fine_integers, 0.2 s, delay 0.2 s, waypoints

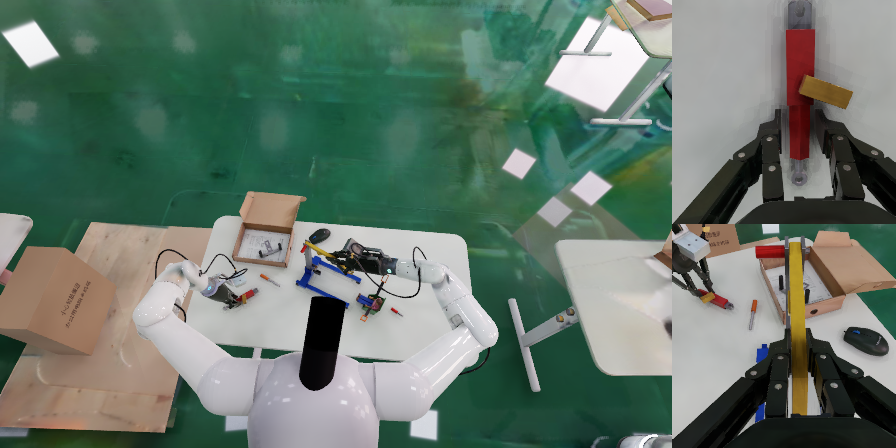R 495 -14 263, 35 79 -51, 91 -41 -1, 12. L 400 374 16, 13 -20 -97, -82 -58 1, 31. Camera -116 -36 1495, 52 0 -85, 3 -100 1
49533,-1381,26291,-19675,-12626,-11219,1193,39994,37433,1587,26703,-13841,3202,3054

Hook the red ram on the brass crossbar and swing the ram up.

49536,-1369,26299,-19670,-12633,-11208,0,39994,37433,5087,26726,-13789,3207,3122
